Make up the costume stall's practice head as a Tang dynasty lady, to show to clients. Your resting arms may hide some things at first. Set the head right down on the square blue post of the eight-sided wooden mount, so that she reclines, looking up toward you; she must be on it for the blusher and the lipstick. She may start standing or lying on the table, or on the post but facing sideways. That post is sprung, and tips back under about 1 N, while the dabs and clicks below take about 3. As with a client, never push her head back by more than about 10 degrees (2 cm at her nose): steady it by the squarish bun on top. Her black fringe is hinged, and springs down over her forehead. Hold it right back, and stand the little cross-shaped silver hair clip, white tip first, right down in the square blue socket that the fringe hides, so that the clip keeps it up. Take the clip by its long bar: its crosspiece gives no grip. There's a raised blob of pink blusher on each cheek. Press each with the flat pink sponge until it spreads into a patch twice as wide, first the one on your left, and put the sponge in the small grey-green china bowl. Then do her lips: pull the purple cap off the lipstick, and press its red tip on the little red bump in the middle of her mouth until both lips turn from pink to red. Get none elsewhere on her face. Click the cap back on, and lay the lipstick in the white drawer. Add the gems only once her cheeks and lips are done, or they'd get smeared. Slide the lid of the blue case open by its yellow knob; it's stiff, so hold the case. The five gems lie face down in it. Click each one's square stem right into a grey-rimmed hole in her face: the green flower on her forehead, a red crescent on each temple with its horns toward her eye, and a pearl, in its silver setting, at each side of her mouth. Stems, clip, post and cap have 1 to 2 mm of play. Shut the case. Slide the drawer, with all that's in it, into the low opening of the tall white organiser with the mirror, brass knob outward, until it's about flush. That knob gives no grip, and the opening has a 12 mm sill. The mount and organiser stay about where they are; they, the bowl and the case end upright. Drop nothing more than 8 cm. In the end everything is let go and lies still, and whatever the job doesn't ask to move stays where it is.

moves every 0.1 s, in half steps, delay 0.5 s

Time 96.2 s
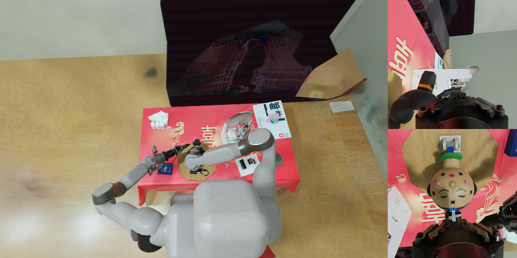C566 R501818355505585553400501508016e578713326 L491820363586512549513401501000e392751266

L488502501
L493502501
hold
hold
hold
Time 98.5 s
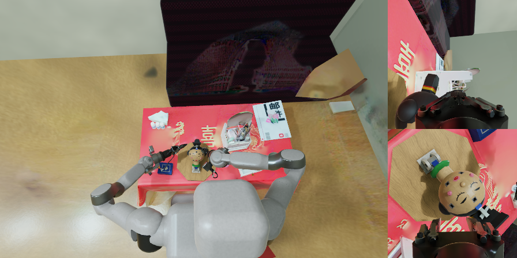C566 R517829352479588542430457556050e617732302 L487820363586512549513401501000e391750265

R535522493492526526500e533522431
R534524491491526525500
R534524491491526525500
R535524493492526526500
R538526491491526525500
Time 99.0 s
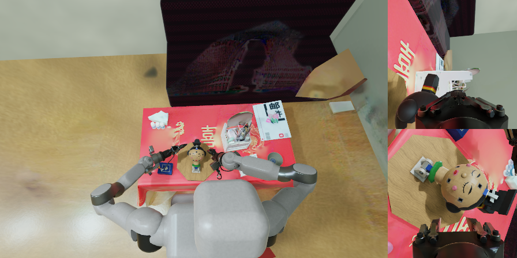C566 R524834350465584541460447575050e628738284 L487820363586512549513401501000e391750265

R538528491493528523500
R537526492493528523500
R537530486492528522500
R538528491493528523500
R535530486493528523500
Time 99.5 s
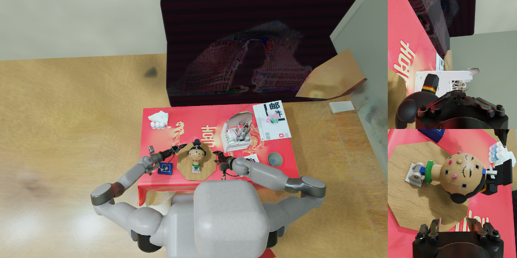C566 R531839348456578544489447584050e634741271 L487820363586512549513401501000e391750265

R539530488492528522500
R536530485492528522500
R540530487493530521500e502514460
R536532482493530521500e499516460
R532532483493530521500
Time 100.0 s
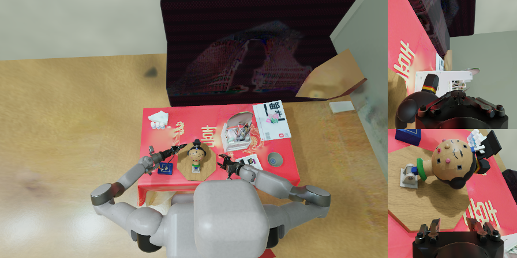C566 R539846345452571551523454586050e637742261 L487820363586512549513401501000e391750265

R531532481493528521500
R532530483493530521500
R535532483493530521500
R531532481493530521500
R534532481492530519500
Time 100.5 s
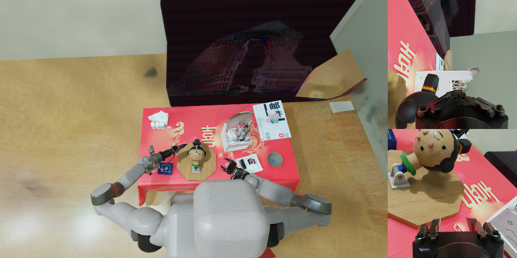C566 R547853341453565560554467578050e637745253 L487820363586512549513401501000e391750265

R528528484494526518500
R521518491497518512500
R518516494497514510500
R518512494497514510500
R515512493498512507500
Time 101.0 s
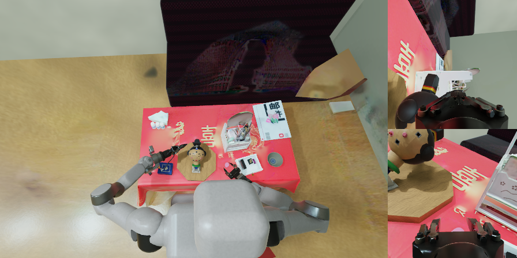C566 R554860336458560568578485561050e636749247 L487820363586512549513401501000e391750265

R514510495498510507500
R512508499498510507500
R512510496499510506500
R509508495499508506500
R511508494498506504500
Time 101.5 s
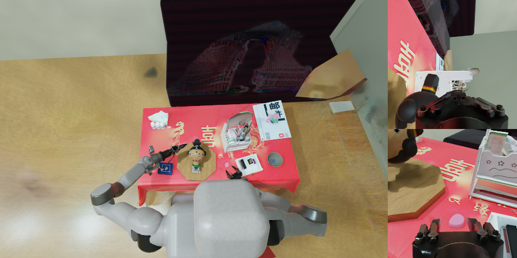C566 R559865334463559572587496549050e634752243 L487820363586512549513401501000e391750265

R508502501e497504487
Re497504490
hold
hold
hold
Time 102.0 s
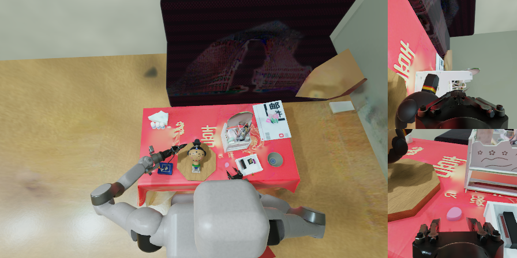C566 R561867333465558573590500543050e633754242 L487820363586512549513401501000e391750265

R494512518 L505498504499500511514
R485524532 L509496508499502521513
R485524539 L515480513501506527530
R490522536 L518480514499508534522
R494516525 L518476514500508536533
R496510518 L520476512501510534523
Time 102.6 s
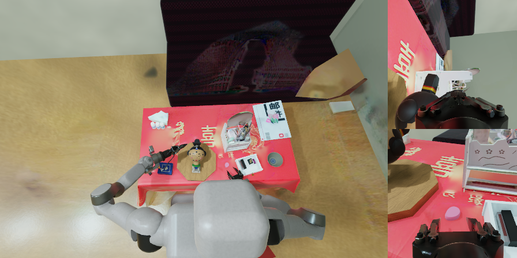C566 R561868333465558573590501543050e632755241 L487822363586516549517402503002e390748265

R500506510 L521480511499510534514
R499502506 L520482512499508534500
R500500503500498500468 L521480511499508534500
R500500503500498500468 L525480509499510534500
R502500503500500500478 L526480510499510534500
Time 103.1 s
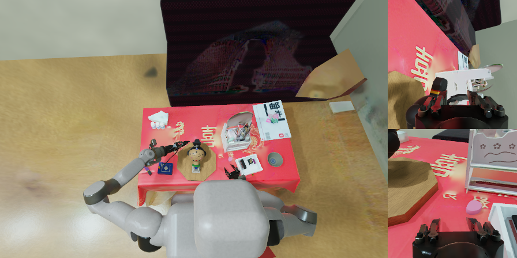C566 R557873340465558573590501543050e627761244 L489820367579543543547412502049e387741268

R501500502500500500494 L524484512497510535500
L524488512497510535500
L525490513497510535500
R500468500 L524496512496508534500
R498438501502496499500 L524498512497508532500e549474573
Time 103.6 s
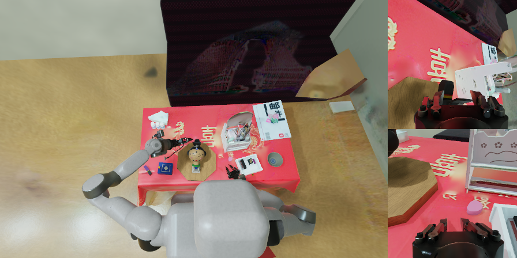C566 R557873341464558573590501543020e627761244 L491818369562569537574433501052e389736277

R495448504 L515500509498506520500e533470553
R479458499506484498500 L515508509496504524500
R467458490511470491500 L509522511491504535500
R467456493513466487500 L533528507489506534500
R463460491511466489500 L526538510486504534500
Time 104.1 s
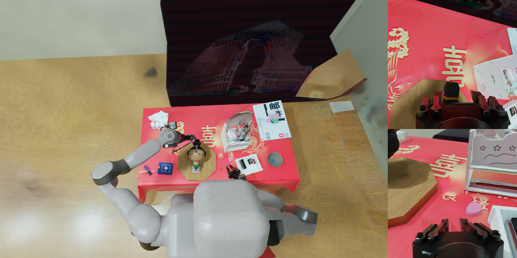C566 R558868341464559573590500544019e629759244 L495817372539587530592460497052e399733292

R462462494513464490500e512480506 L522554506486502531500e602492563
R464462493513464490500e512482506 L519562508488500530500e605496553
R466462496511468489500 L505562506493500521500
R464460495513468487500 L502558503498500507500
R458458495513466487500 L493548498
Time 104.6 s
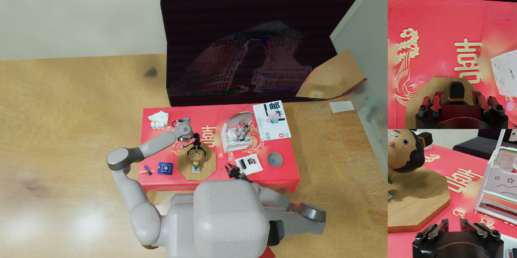C566 R550858340452556568576489564019e634751246 L499823373515597520599486496052e415730307

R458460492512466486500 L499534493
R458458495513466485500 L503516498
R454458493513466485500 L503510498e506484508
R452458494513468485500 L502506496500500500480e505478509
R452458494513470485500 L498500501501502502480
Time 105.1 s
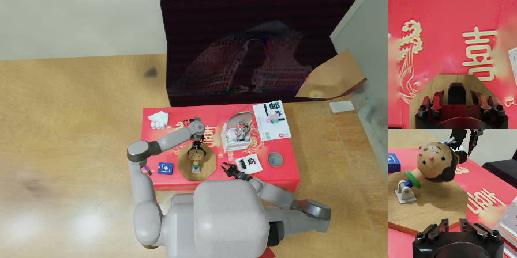C566 R541849337438555556550474582019e637747250 L501837374501599515600499496052e431731315

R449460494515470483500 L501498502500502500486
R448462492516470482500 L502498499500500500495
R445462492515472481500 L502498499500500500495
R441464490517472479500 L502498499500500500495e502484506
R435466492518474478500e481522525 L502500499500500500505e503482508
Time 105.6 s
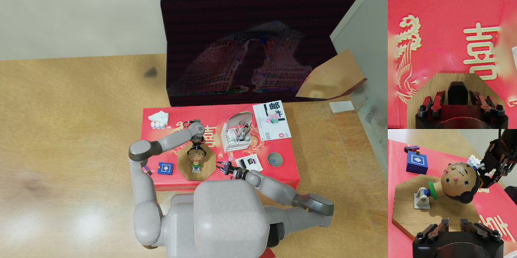C566 R530839336432560543519458589019e638743255 L501839374502599515600499496038e432731316

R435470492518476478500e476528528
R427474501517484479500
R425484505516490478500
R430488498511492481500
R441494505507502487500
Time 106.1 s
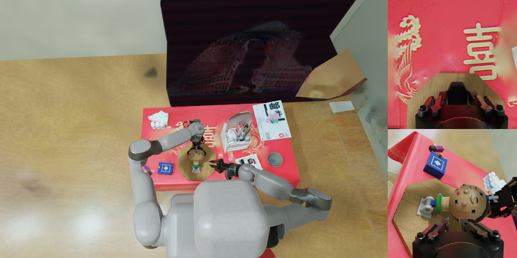C566 R517832334436568535486445582019e635745262 L501839374502599514600499496038e432729316

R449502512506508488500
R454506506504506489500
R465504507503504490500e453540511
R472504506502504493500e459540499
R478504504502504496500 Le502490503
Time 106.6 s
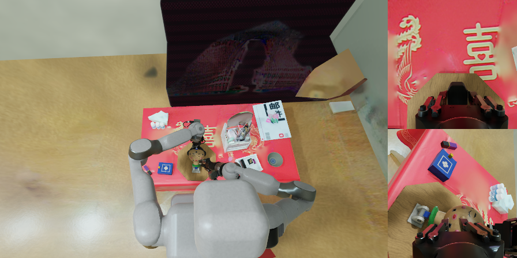C566 R502829336447575540470440574019e625755271 L501839374502599514600499496038e432728317

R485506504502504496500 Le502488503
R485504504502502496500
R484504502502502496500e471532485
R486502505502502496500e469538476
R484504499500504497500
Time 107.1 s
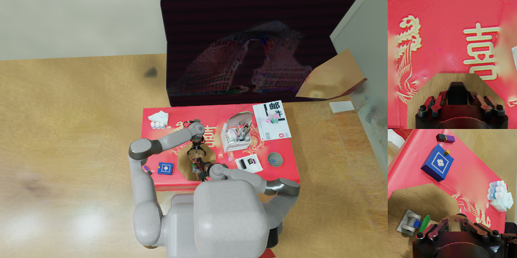C566 R493830338455578544469440574019e614764276 L501839374502599515600499496038e432728317

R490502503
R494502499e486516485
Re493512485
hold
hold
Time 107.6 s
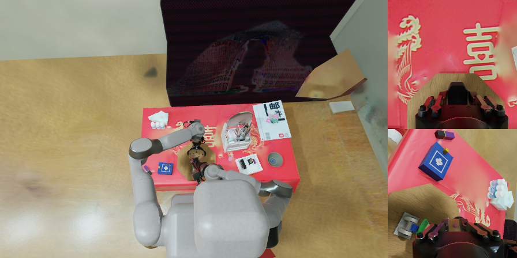C566 R489831339460578547469440573019e608769274 L501839374502599515600499496038e433727317

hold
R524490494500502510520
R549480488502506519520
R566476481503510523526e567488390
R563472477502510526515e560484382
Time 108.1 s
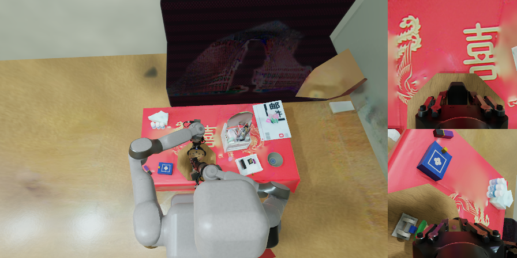C566 R489831339460578547469440573019e607771270 L501839374502599515600499496038e433727317

R560478479501510524509
R559478482502512526500
R562480479503514530500
R545492483501510517500
R538500483501514517500
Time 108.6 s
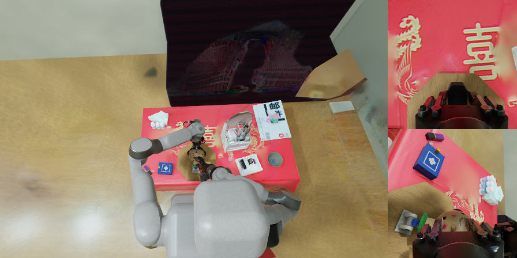C566 R500827336450570551483434573048e617768256 L501839374502599515600499496038e433727317

R536490485504518528500e513478432
R540512477498522527500
R534518481498524527500
R522520483498526527500
R522526486498526527500
